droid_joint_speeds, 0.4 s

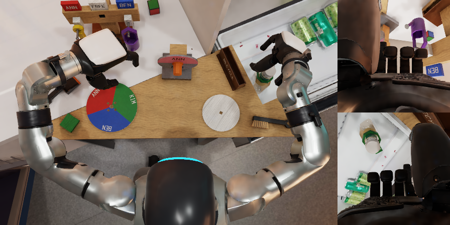R joints -63 -74 49 10 15 44 28, 411 -258 59, 35 62 -70, 85 -52 -3, 54, tips -66 64 189, -70 136 195, -56 85 122, -74 95 116, -93 101 109. L joints -77 81 -47 30 -25 -54 -57, 319 142 177, -7 -44 -90, -58 75 -33, 61, tips -25 -54 200, -26 -136 206, -29 -83 134, -49 -87 131, -70 -93 128. Camera 81 27 878, 18 0 -98, -1 -100 0

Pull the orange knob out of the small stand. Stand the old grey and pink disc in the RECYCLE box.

[-0.04, -0.13, -0.09, -0.30, 0.12, -0.08, 0.10, 0.63, 0.002, 0.013, -0.003, 0.001, -0.011, -0.003, 0.000, 0.000, 0.000, 0.000, 0.000, 0.000, 0.000, 0.000, 0.000, 0.22, 0.05, 0.13, -0.04, 0.28, -0.28, 0.50, 0.49, 0.000, -0.007, -0.001, 0.000, 0.006, -0.001, 0.000, 0.000, 0.000, 0.000, 0.000, 0.000, 0.000, 0.000, 0.000]
